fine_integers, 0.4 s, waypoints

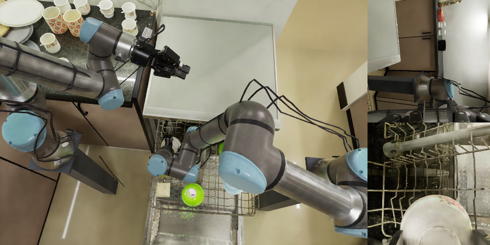R 138 100 -224, 52 -8 -85, -85 -3 -52, 85. L 224 52 295, -16 -94 -31, -5 -30 95, 33. Camera -240 19 940, 41 2 -91, 10 -99 2
13755,10031,-22445,-19465,19349,-6296,8497,22424,5228,29479,18774,-1620,-1162,3256

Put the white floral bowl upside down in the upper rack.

13746,9934,-22682,-19467,19405,-6348,4567,22426,5231,29472,18757,-1627,-1182,3202
